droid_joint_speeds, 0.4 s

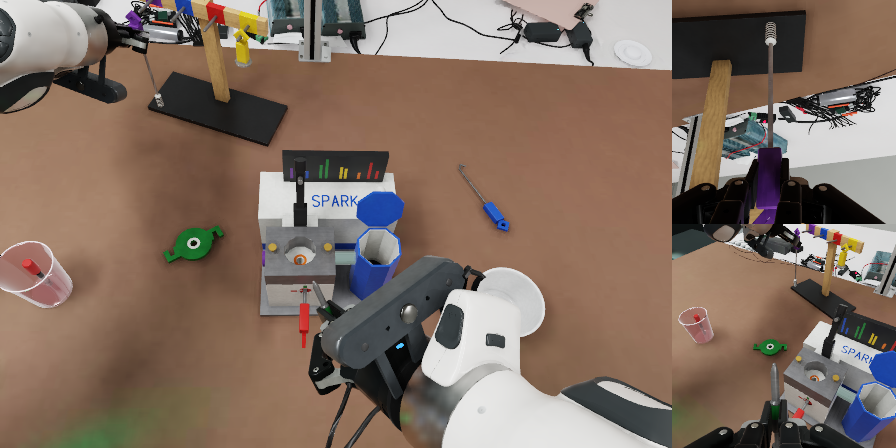R joints 23 -37 52 -152 -4 165 46, 184 -22 339, 60 45 -67, 60 -80 0, 10. L joints -28 29 21 -112 42 198 141, 745 333 228, 74 -22 -63, 33 94 6, 21. Camera 12 5 848, 49 -5 -87, 1 -100 7

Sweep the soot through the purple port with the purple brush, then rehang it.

[0.00, 0.00, 0.00, 0.00, 0.00, 0.00, 0.00, 1.00, 0.10, 0.05, -0.11, 0.11, 0.03, -0.07, 0.00, 1.00]
